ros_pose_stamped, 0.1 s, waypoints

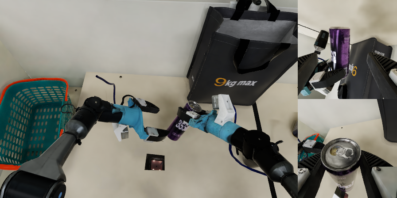R 383 -64 319, 61 63 -48, 34 -76 -56, 57. L 346 27 303, 16 -83 -54, 90 35 -26, 92. Camera 46 59 974, 50 2 -87, 6 -100 2
right_pose: {position: {x: 0.3829, y: -0.0640, z: 0.3186}, orientation: {x: -0.860, y: -0.045, z: -0.373, w: 0.344}}
right_gripper: {position: 0.0567}
left_pose: {position: {x: 0.3460, y: 0.0274, z: 0.3027}, orientation: {x: 0.444, y: 0.756, z: -0.360, w: 0.318}}
left_gripper: {position: 0.0922}

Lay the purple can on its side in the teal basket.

right_pose: {position: {x: 0.3825, y: -0.0632, z: 0.3190}, orientation: {x: -0.860, y: -0.047, z: -0.374, w: 0.344}}
right_gripper: {position: 0.0466}
left_pose: {position: {x: 0.3445, y: -0.0105, z: 0.2919}, orientation: {x: 0.451, y: 0.751, z: -0.359, w: 0.321}}
